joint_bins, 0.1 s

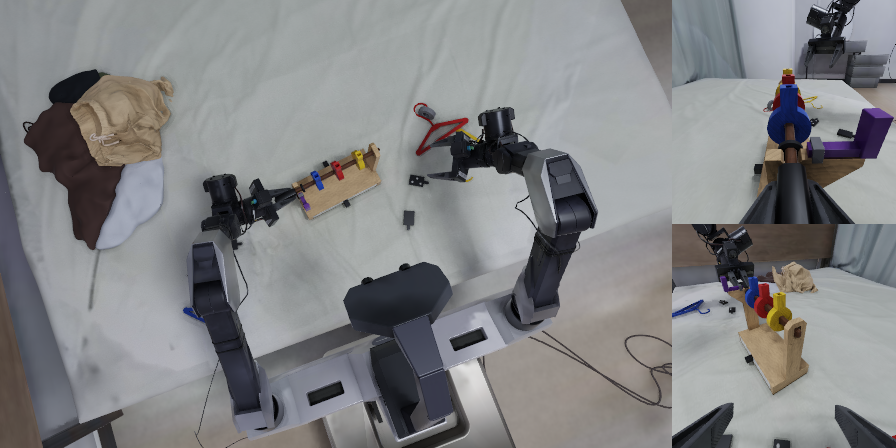R joints -7 104 -59 3 47 -58, 394 -258 212, 35 68 -64, 89 -46 0, 73. L joints -10 127 -84 0 -55 58, 445 111 168, 11 -88 -46, -99 -13 0, 20. Camera 173 82 1302, 14 -5 -99, -34 -94 0

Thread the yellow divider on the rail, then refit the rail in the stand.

131 132 124 127 115 143 184 128 128 128 129 128 128 98
